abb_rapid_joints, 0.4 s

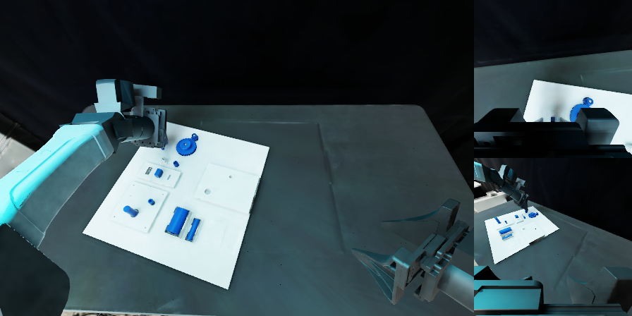R joints -6 61 47 -26 -34 -25, 298 -198 161, 69 49 -53, 58 -81 0, 73. L joints 3 136 114 -28 5 9, 583 270 38, 65 -6 -76, -12 -99 -3, 35. Camera 238 19 530, 51 4 -86, 3 -100 -3
T_ROB_R: MoveAbsJ [-5.6,61.1,47.4,-26.2,-33.9,-24.6], vmax, fine, tool0;
T_ROB_R: g_MoveTo 73.3;
T_ROB_L: MoveAbsJ [2.7,135.9,114.2,-28.1,5.3,8.6], vmax, fine, tool0;
T_ROB_L: g_MoveTo 35.1;

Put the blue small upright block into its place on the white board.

T_ROB_L: MoveAbsJ [2.7,135.8,113.0,-28.0,5.9,9.4], vmax, fine, tool0;
T_ROB_L: g_MoveTo 34.9;
